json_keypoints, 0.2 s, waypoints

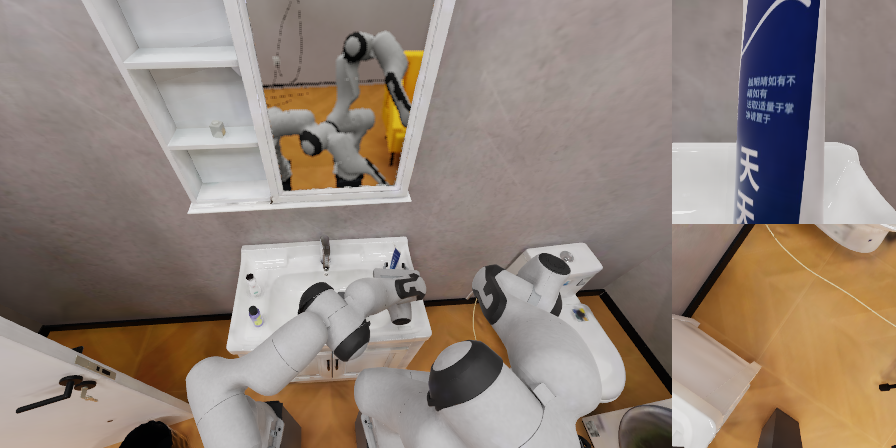R 214 -579 262, 0 0 -100, -82 -57 0, 78. L 563 -351 15, 98 -13 -14, -13 -99 0, 64. Camera -122 -40 1116, 65 -4 -76, -7 -100 0
{"right": {"points": [213.2, -579.3, 381.7, 253.9, -551.2, 261.8, 173.5, -607.3, 261.5]}, "left": {"points": [445.6, -334.9, 32.0, 557.7, -392.3, 14.8, 568.9, -309.2, 14.5]}}

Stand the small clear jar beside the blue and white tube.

{"right": {"points": [213.2, -579.3, 381.6, 253.6, -551.4, 261.8, 173.6, -607.2, 261.5]}, "left": {"points": [444.0, -334.6, 33.7, 556.1, -392.1, 17.1, 567.4, -309.3, 16.7]}}
